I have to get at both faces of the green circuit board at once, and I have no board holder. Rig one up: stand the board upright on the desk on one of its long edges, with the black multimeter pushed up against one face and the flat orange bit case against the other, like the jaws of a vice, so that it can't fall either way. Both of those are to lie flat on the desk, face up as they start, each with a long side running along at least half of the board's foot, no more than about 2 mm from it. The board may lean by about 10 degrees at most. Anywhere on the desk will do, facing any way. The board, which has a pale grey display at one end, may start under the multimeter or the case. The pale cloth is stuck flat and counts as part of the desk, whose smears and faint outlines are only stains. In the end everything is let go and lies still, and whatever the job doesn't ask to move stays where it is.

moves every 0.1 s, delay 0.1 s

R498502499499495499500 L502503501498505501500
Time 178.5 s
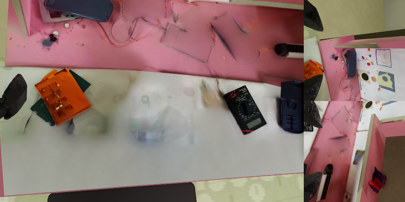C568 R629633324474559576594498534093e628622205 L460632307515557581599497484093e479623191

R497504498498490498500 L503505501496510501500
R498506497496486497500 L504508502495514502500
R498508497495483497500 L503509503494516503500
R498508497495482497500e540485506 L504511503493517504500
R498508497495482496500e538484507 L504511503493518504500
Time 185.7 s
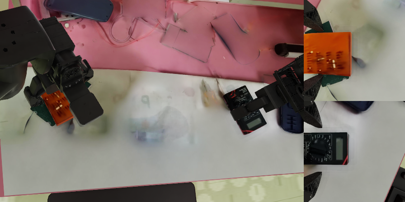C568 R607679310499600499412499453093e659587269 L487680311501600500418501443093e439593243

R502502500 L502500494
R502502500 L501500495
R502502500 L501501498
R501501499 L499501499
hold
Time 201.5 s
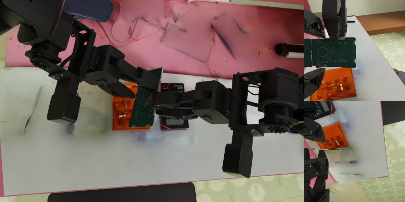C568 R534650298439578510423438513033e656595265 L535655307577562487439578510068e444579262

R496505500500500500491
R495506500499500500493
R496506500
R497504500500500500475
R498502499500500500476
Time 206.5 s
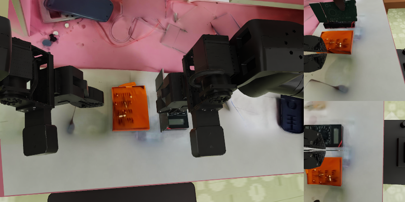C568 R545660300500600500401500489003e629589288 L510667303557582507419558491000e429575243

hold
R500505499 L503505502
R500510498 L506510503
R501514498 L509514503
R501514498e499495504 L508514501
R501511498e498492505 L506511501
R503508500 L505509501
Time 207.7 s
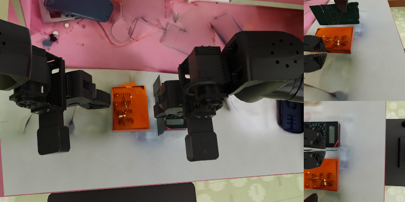C568 R546668299499600500401499489003e629588288 L514675305557582507419558491000e433579247

R502504501 L503505500
R501504500 L503505500
R501502501 L502503500
hold
hold
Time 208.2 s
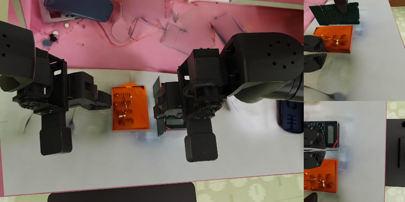C568 R546669299500600500401500489003e629587289 L515676305557582507419558491000e434580248

hold
L503501500
L506501500
L510500500
L512500500
L513499500
L512500500
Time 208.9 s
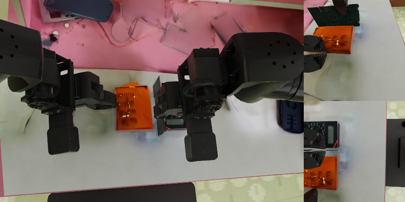C568 R546669299500600500401500489003e629587289 L518677306557582507419558491000e435581249

Re498495503 L509500499
R500500500500500499526e498494504 L508500499
R501500499500499499526 L507499499
R499500499500499500522 L507499499
R501499499500500500508 L506499499
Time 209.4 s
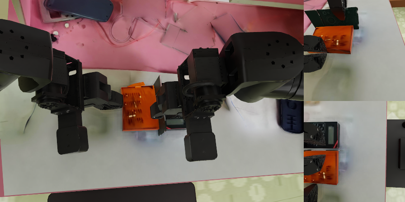C568 R546669299500600500401500489023e629585290 L522677306557582507419558491000e436582250

R503499500 L506500500
R505499500 L506500500
R506499501 L505500500
R504499500 L503500499
hold
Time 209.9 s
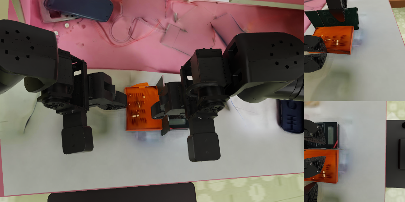C568 R548669299500600500401500489028e630585289 L524677306557582507419558491000e437583251

hold
hold
hold
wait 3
R500494500 L495496500
R500487500 L490493499
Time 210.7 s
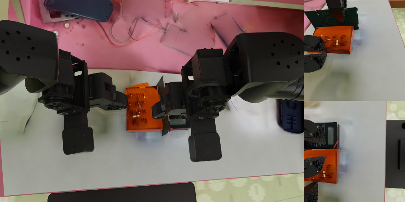C568 R548668299500600500401500489028e631584290 L524676305557582506419558491000e436582250

R499478502500500500508 L482484500500500500514
R499473502500500500508 L478476501500500500507
R499468503501500501534 L475467503501500500540
R499465502501500501530 L474462502501500501537
R499467502501500500540e502479508 L477464503501499501540
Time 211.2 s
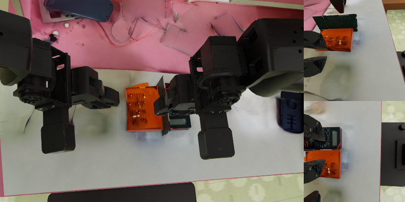C568 R548657298500600499401500488048e632580291 L516666304558582505419558491022e432577246

R498470502501500500537e501478508 L481469503501499500540
R500483503501500500528 L489483502501500500540
R501494502500500500515 L495494503501500500539
R501500501500500500505 L498499501501500500525
L498499502501500500513
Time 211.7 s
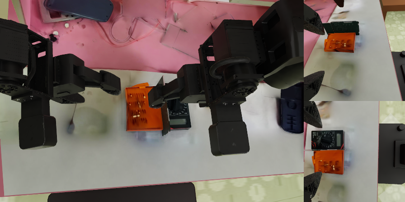C568 R548648299500600500401500488093e633574293 L510657304557582506419558491084e428571243

L499499502500500500505
L499499502
L499499502
hold
hold
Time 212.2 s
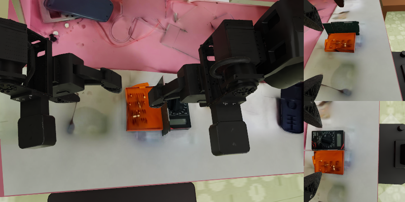C568 R548648299500600500401500488093e633574293 L510657304558582506419558491093e428571243

hold
hold
hold
hold
hold
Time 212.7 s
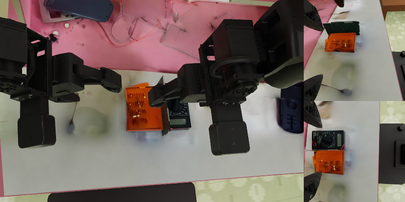C568 R548648299500600500401500488093e633574293 L510657304558582506419558491093e428571243

hold
hold
hold
hold
hold
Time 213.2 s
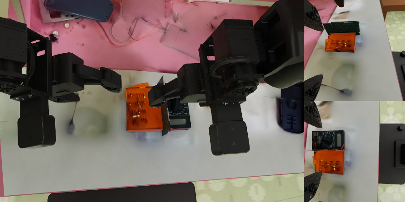C568 R548648299500600500401500488093e633574293 L509657304558582506419558491093e428571243

done
